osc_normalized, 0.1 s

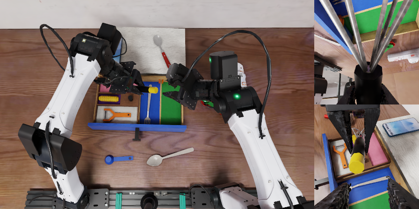R 331 -63 275, 32 77 -56, 94 -33 8, 38. L 352 28 218, -12 -59 -80, 95 -31 8, 20. Camera 75 -21 866, 32 -1 -95, -1 -100 1

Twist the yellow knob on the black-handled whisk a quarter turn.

[0.000, 0.000, 0.000, 0.002, 0.004, 0.003, 0.19, -0.003, -0.002, 0.007, -0.003, -0.001, 0.003, 1.00]
